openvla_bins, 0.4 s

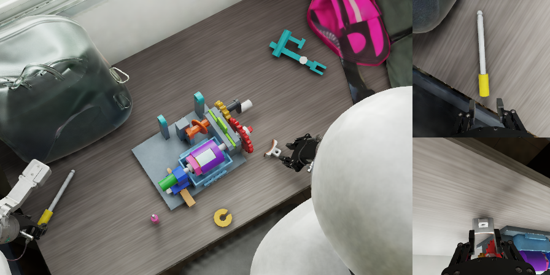R 196 36 1215, -43 3 90, -51 81 -27, 29. L -387 193 1151, 7 10 99, 90 43 -10, 33. Camera 1220, 0 -32 -95

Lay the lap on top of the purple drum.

128 128 128 128 128 128 103 128 129 134 126 131 126 122
